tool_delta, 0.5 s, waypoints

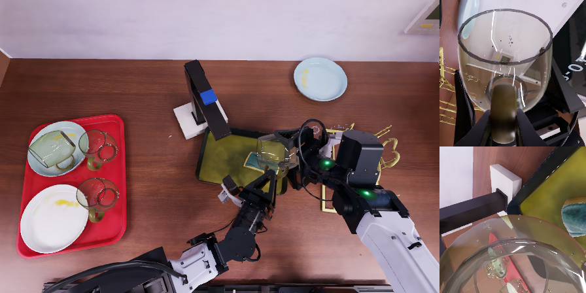R 151 546 201, -59 55 59, 27 82 -50, 96. L 122 543 133, 52 -1 85, -30 -94 17, 17. Camera 707, 0 93 36, 100 0 0

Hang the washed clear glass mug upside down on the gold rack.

R496495500501499500500 L511504500498505500483
